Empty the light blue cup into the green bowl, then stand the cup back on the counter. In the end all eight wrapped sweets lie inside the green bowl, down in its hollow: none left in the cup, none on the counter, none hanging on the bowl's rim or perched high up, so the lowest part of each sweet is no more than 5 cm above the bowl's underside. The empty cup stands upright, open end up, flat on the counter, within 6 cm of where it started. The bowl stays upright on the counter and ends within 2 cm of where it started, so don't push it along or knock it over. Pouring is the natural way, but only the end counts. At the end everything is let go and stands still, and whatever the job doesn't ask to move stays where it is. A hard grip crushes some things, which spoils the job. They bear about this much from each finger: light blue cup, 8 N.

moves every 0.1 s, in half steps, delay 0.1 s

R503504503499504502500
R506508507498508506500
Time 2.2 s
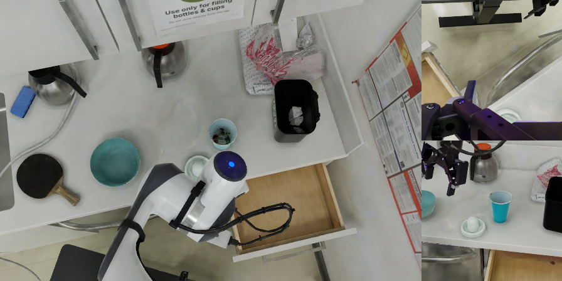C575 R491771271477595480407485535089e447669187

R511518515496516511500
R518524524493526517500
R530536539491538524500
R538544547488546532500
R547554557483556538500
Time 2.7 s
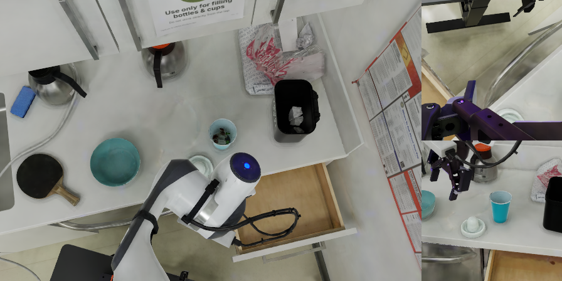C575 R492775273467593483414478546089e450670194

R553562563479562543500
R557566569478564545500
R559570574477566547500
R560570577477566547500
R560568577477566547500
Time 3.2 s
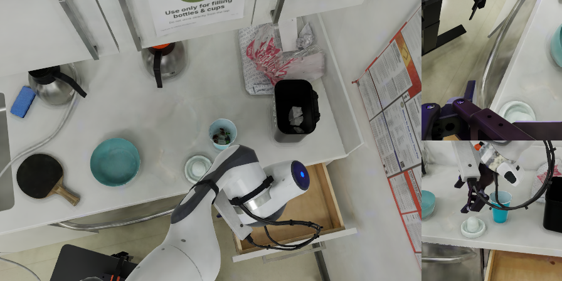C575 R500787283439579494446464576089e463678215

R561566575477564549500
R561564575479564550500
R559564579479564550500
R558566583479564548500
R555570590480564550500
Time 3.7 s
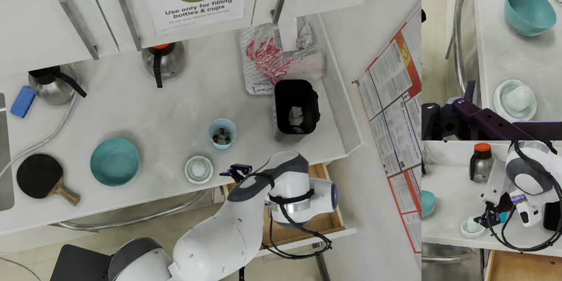C575 R509800295421558517494464593089e479695230

R550574599480564550500
R548578609480564550500
R546582614482562551500
R543582615483558549500
R541582615483556545500
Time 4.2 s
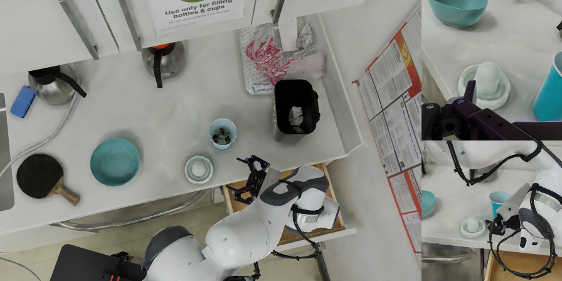C575 R517815312420537547542479589089e492712237

R538570601486548537500
R534558588488542532500
R530538567491530524500
R525524551493524519500
R521510534493514512500
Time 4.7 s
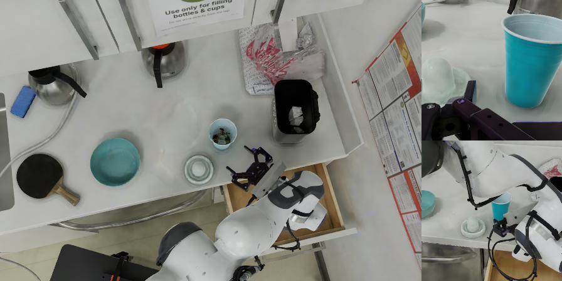C575 R521828328428526565566495575089e497726240

R517502522495510509500
R516498515497506507500
R515498512498506506500
R511500511498506506500
R509500510498506506500
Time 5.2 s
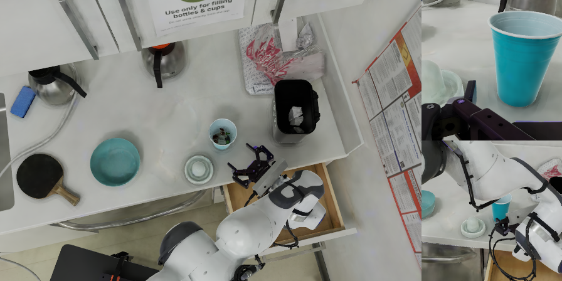C575 R522829330430525567568498573089e498728240

R508502507
R507502505
R503502503
hold
hold
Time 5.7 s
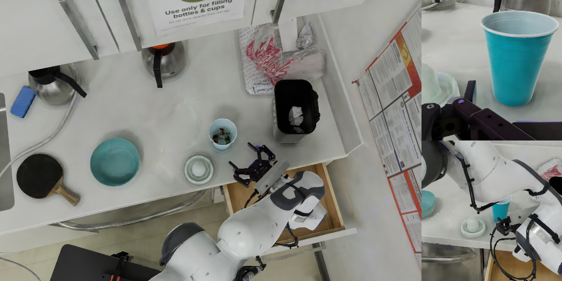C575 R524829331431524568570501571089e498729240

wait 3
R493504508
R485508518
R470520540
R454530557
R459528551
R454530553
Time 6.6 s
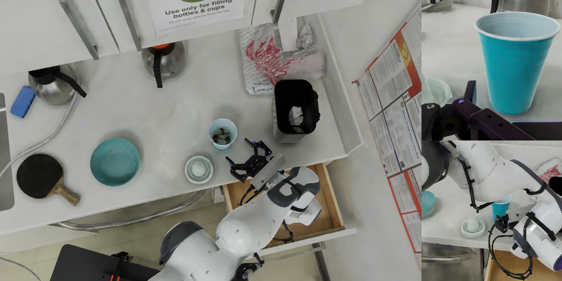C575 R520831336431523569571500570089e498730241

R453528555
R454518553
R453510550
R462494537
R471478525
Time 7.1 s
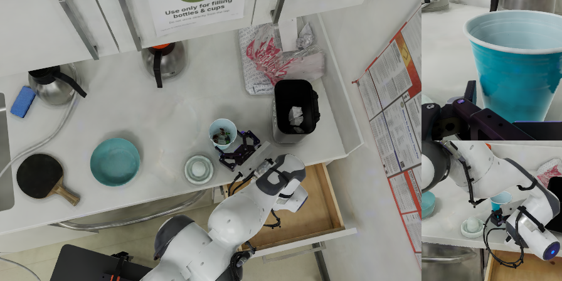C575 R512834346431523569571501571089e495733245

R485466511
R491456501
R495458496
R493466491
R490476487
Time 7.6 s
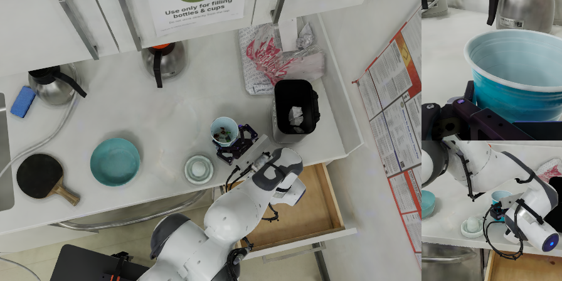C575 R510830350431523569570500571089e493731246

R487486484
R487490484
R487492484
R487490484497498497495
R488492487497498497495
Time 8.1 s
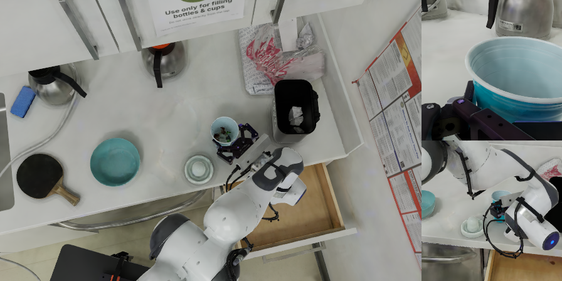C575 R510828350431522569571500571089e493730245

R489494489
R493500491
R494502493
R497504497
R501504498
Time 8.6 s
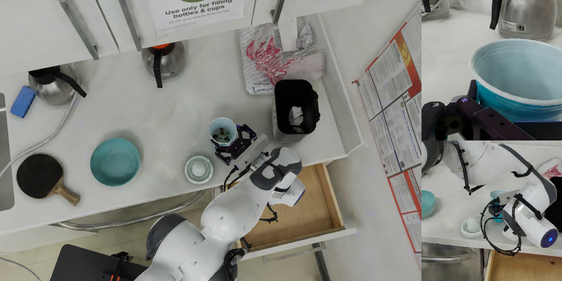C575 R509827348431524568571501571084e491726245

R501504498
R502504501
hold
R501490503
R500480504
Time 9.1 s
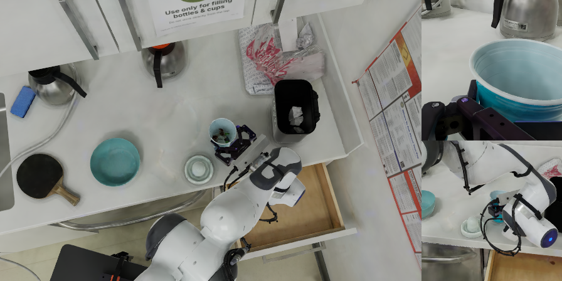C575 R509827348431525568570500571084e491726245

R498448506
R495420507
R493396506
R490384505
R487400501496500505500
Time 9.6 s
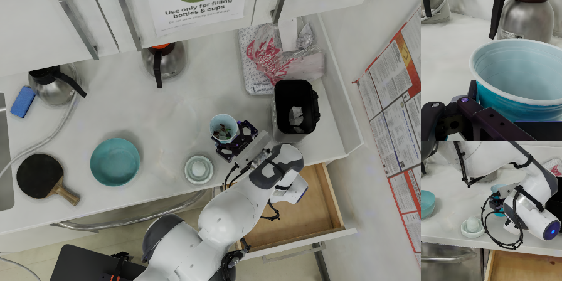C575 R509818350431525568570497572084e490721244

R486422497495502507500
R488456493495502507500
R490482494495502507500
R493496495495502507500
R496498499496502505500
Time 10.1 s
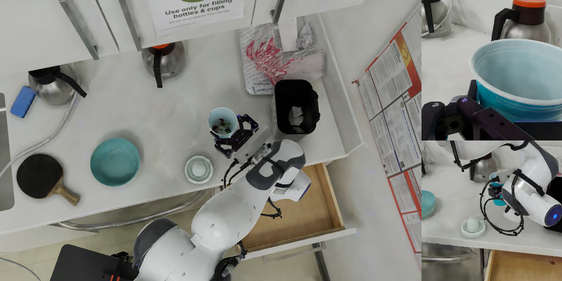C575 R508806350431524568570497572084e487713241

R498496499496500505500
R499494502
R499494502
R499494502
R499494502
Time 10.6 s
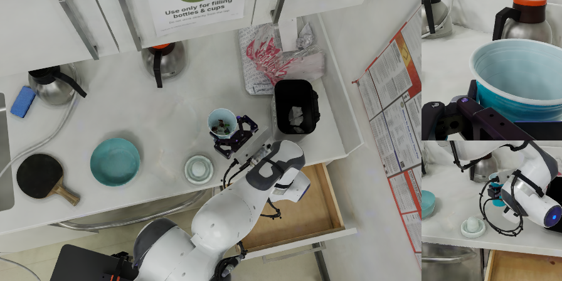C575 R508807349431524568570499571084e487712241

R499496502
hold
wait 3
R489500500503500497500
R477502498507500494500
R449504493513500484500
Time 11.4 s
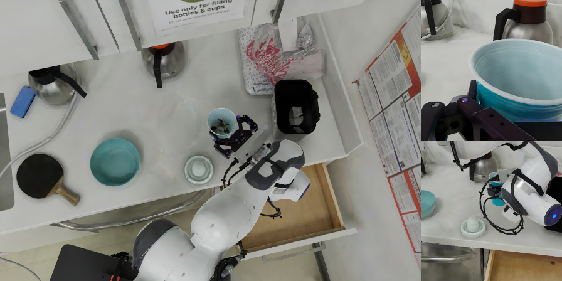C575 R507806350431524568570500572084e487712241

R423508487520500476500
R434508487518504477500
R426506486521506474500
R423504483524508471500
R418504479525508469500
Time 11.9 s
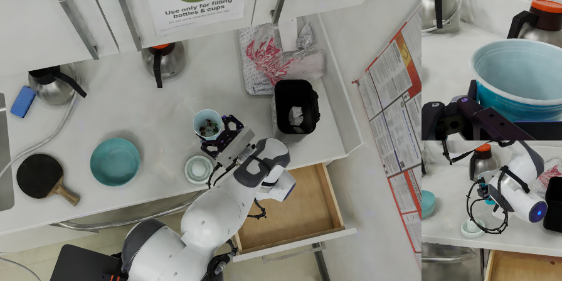C575 R495807349431525568567487573084e482707241

R411506476526508467500
R405508474526506465500
R409506473526506465500
R409508473525506463500
R409506473525508463500
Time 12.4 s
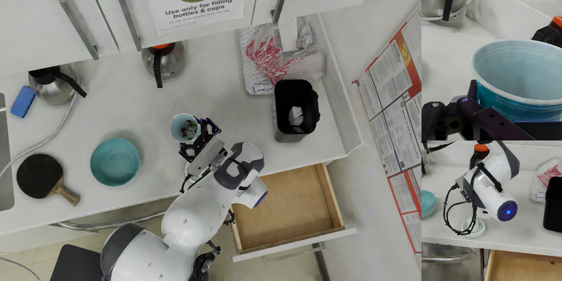C575 R478809347435526572563464569084e475699239

R414506473525508463500
R412506472525506463500
R413508470525506463500
R417508472525506463500
R416508474523506462500
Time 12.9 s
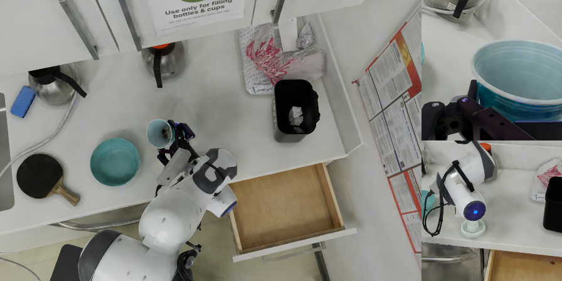C575 R460810344440525576554443561084e467693238

R416508474523506462500
R418508474523506462500
R418508474525504458500
R418508474529504453500
R444506478522504461500
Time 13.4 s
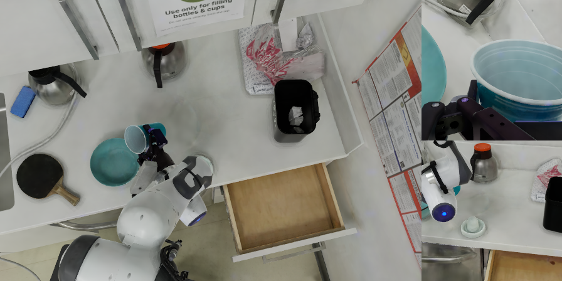C575 R442811341445523581542424550084e461690237

R458506481522500459500
R472504485524498456500
R485500488528496449500
R489500489529494447500
R492498488530494445500
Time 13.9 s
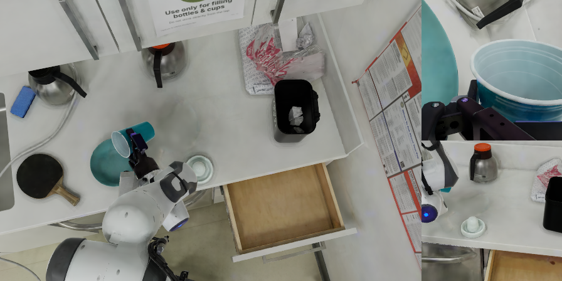C575 R433812339448523582520410538084e456689237

R494498489530492445500
R494498487529492447500
R494498487529494447500
R494498487528494451500
R492498486527494453500
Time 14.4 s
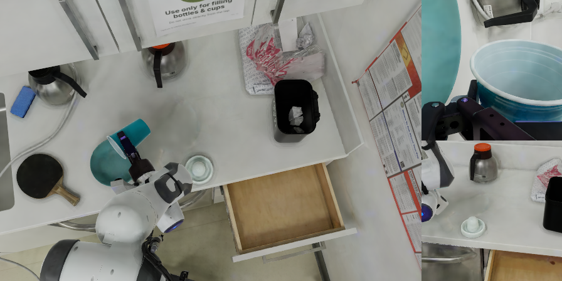C575 R429812338448523582490403522084e454688237

R492498486526494454500
R495498485526494454500
R495500485526494454500
R495500485526494454500
R495500485528496455500
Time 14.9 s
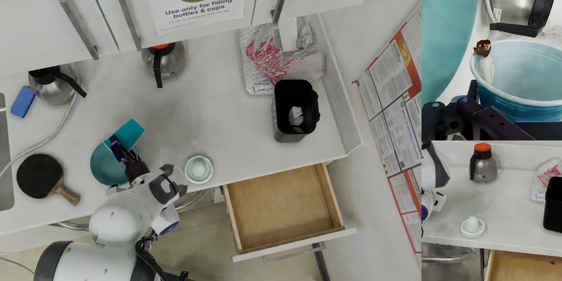C575 R426813336448524582466406506084e452688237

R495500485527496457500
R499500487520498465500
R499502487519498467500
R501500487520498465500
R502500488519498469500
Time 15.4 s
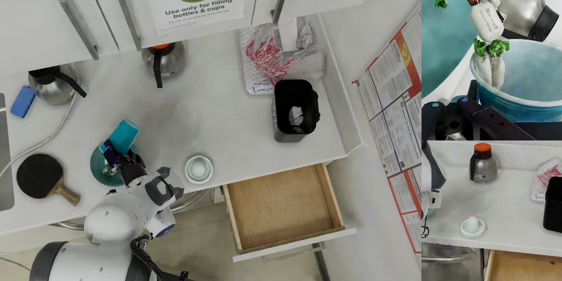C575 R423814335448524582448415492084e450688237

R502500488515500473500
R505500491510502480500
R509498493508504486500
R511498494507504488500
R511498494506504490500
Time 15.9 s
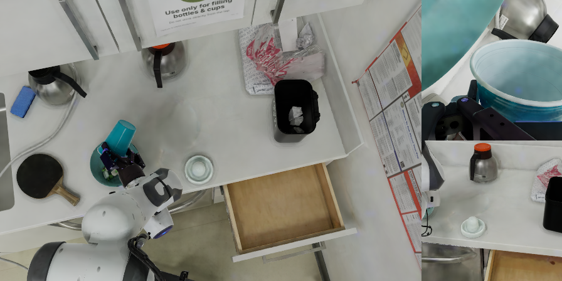C575 R422814334448524582441420486084e449688237

R511498494504504491500
R508498495503504493500
R506498496
hold
hold
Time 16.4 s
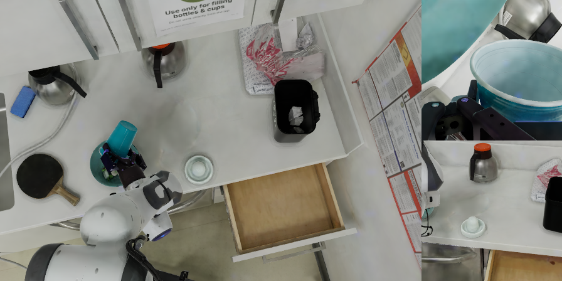C575 R423814333450524583438423485084e449687237

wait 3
R501502503495502507500
R505500504493504512500
R510496508483508528500
R515492510475512542500
R524486516466516555500
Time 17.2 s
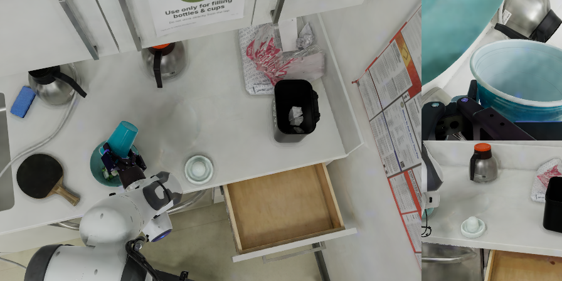C575 R424813333451524584442419489084e449686236

R533484519459518566500
R537482521457518571500
R534482522456518575500
R541484522453516576500
R547486523451516576500
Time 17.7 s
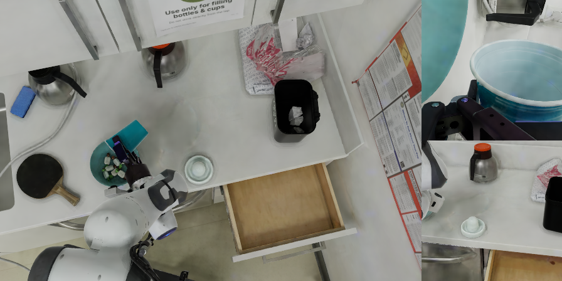C575 R429810336452523585478403514084e451686235

R570486523449514575500
R589486526448512574500
R614488527446510573500
R635490529443510574500
R647494529443508574500
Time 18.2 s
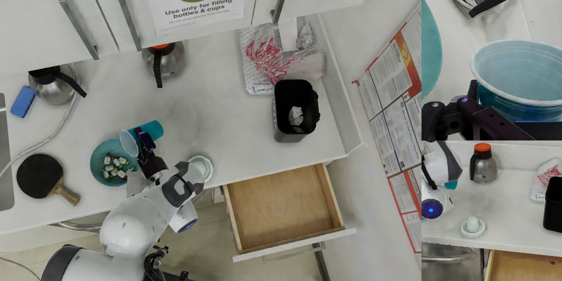C575 R441807339449525583520410539084e456685233

R653502532441508574500
R657508533444506573500
R658514536444504573500
R667520535446502571500
R675524536446500571500
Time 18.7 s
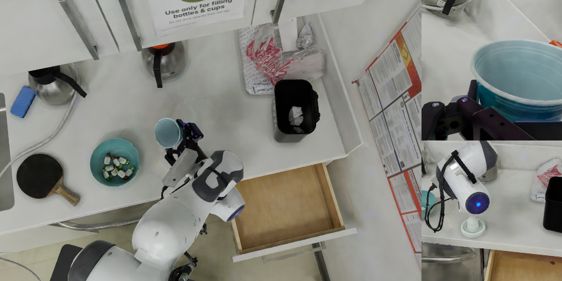C575 R472801343443528577558447562084e467689233

R671534534449498566500
R666544532452496563500
R633570528459496551500
R605594523466494543500
R560622517476494529500
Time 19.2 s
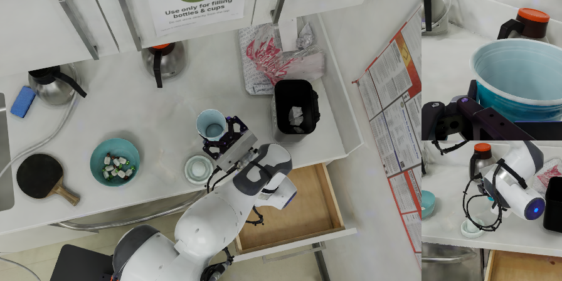C575 R502801347436525572572486568084e481703238

R532640510483492521500
R513636505488492515500
R506624502491492512500
R506594500494494510500
R509570499496494509500
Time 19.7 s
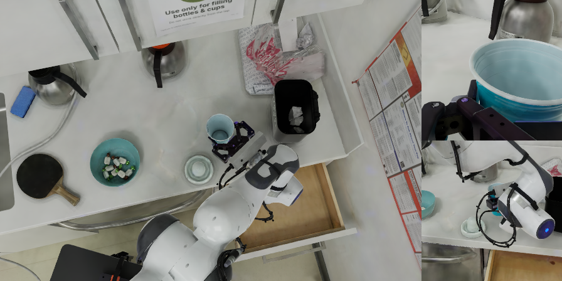C575 R507821349433526570572497570084e488719245

R510546497497496507500
R510534495499496508500
R508526495499496508500
R507522492499496508500
R505522491497496507500
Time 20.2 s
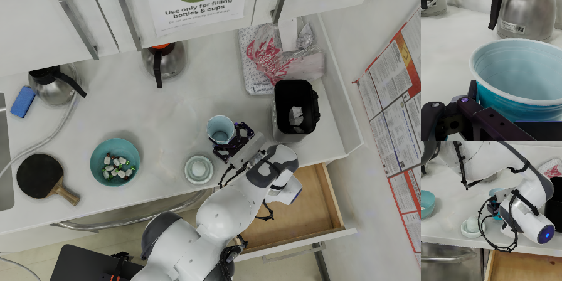C575 R507826350433526569571497570084e489724246

R504522489497496507500
R504522489497496507500
R504520491497498507500
R505516493497498507500
R501508498
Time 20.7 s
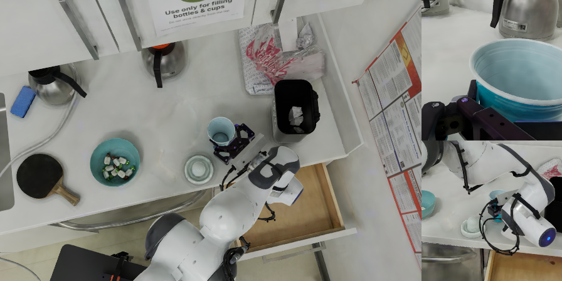C575 R508828349431524568570499571084e491726246

hold
R497502503
R497502503
hold
hold
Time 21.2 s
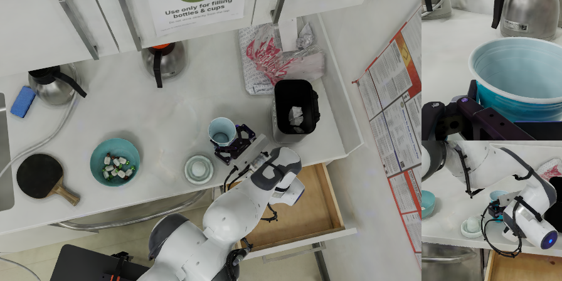C575 R508828349430523568570501572084e492729245

hold
R498504499499502497505
R498506499499502497505
R503514499
R503520497
R517524485
R528526477
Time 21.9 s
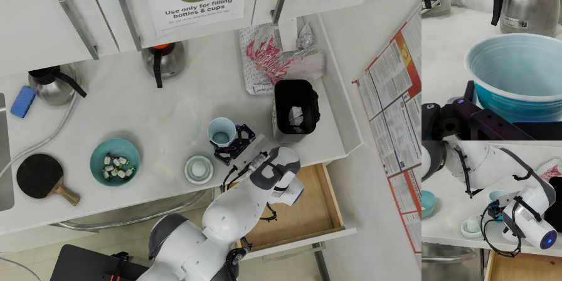C575 R508830349430524568570501572089e493729245

R550514459
R566500446
R572464436
R572434429506498502500
R563404432506498502500
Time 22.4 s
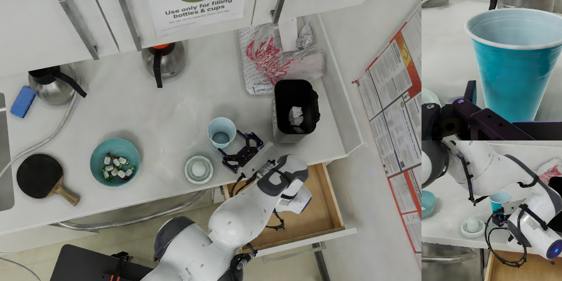C575 R516832342432526568571501571089e495730243

R552380437
R535386449
R519402458
R500434468
R489462474
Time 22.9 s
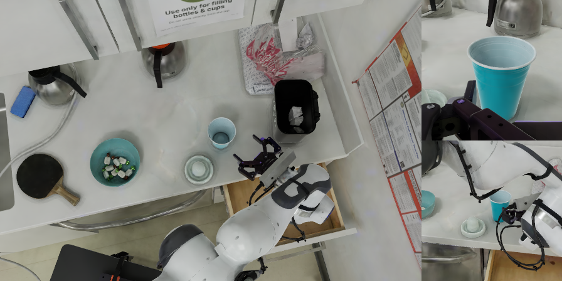C575 R527818335431526568570500571089e498723238

R485478477
R486484480
R488482482
R491480484
R494480487
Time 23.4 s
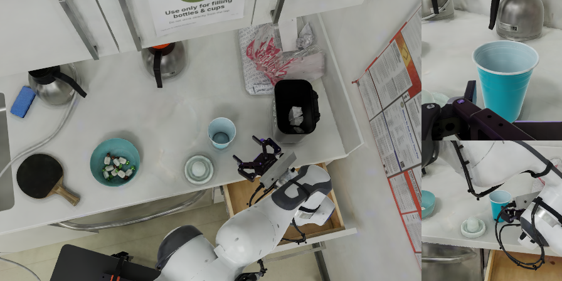C575 R526816333431525568570501571089e497721237

R498482489
R499488491
R500496494
hold
R500504500
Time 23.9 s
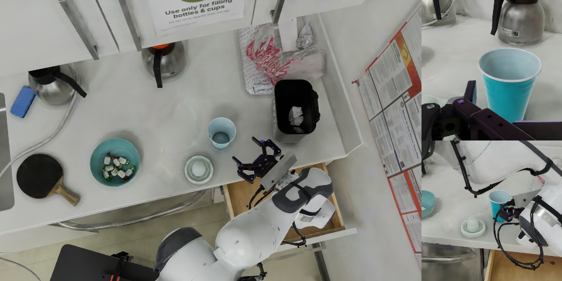C575 R526813331431524568570501571089e497718236

R499506502
R501504503
R500504504
R500504504
R500504504
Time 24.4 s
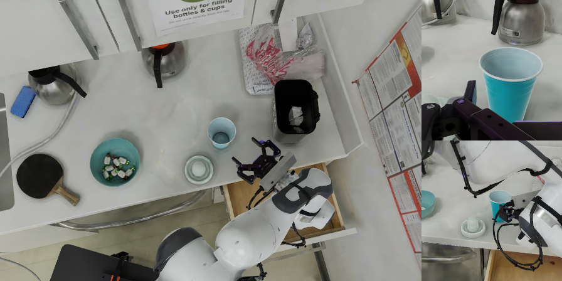C575 R526813331431524568570501571089e497718236

R500504504
R500504504
R500504504
R500504504
R500504504
R501504503
R503504503
R503504503
R503502503
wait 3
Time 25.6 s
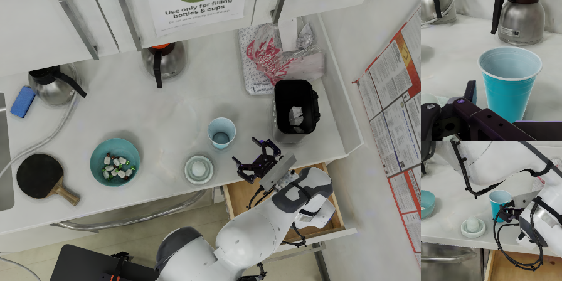C575 R526814331431524568570500571089e497719236

done
